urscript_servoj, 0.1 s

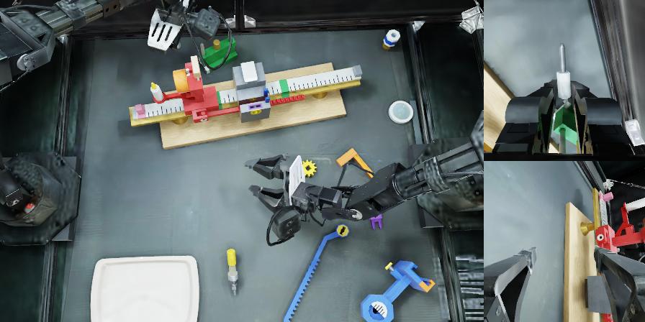R joints 12 13 47 -133 47 97, 16 -12 95, 34 86 -37, 58 12 81, 62. L joints 49 28 -6 0 66 67, 354 156 63, 0 -2 -100, 94 -34 0, 11. Camera -171 13 885, 27 -1 -96, -3 -100 0
servoj([0.2155, 0.2269, 0.8208, -2.3141, 0.8264, 1.6854]) # right
rq_move(10) # right
servoj([0.8530, 0.4952, -0.1097, -0.0087, 1.1511, 1.1702]) # left
rq_move(210) # left

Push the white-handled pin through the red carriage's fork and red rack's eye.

rq_move(8) # right
servoj([0.8014, 0.4513, -0.1652, 0.0027, 1.2404, 1.1809]) # left
rq_move(255) # left
